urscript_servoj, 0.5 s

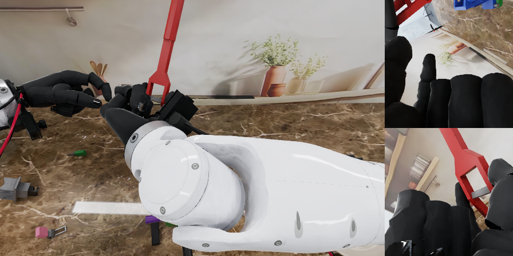R joints -24 -66 6 -115 -123 -38 43, 494 56 374, 89 -37 -27, -39 -92 -3, 37, tips -1 -122 203, 11 -168 194, -25 -133 94, -8 -135 88, 8 -125 80. L joints 65 -75 -104 -89 17 2 -68, 509 171 337, -20 -98 5, 89 -20 -41, 22, tips -6 134 198, 3 159 189, -23 131 94, -13 128 84, 4 124 76. Camera 160 -10 625, 69 0 -73, 0 -100 0
servoj([-0.4133, -1.1527, 0.1041, -2.0028, -2.1520, -0.6684, 0.7427]) # right
rq_move(160) # right
set_thumb([-0.001, -0.122, 0.203]) # right
set_index([0.011, -0.168, 0.194]) # right
set_middle([-0.025, -0.133, 0.094]) # right
set_ring([-0.008, -0.135, 0.088]) # right
set_little([0.008, -0.125, 0.080]) # right
servoj([1.1427, -1.3139, -1.8185, -1.5511, 0.2937, 0.0418, -1.1854]) # left
rq_move(196) # left
set_thumb([-0.006, 0.134, 0.198]) # left
set_index([0.003, 0.159, 0.189]) # left
set_middle([-0.023, 0.131, 0.094]) # left
set_ring([-0.013, 0.128, 0.084]) # left
set_little([0.004, 0.124, 0.076]) # left

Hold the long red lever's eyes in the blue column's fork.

servoj([-0.4151, -1.2385, -0.1181, -1.8783, -2.3832, -0.5381, 0.6826]) # right
rq_move(255) # right
set_index([0.011, -0.169, 0.194]) # right
servoj([1.1454, -1.3171, -1.8190, -1.5476, 0.2933, 0.0426, -1.1834]) # left
rq_move(188) # left
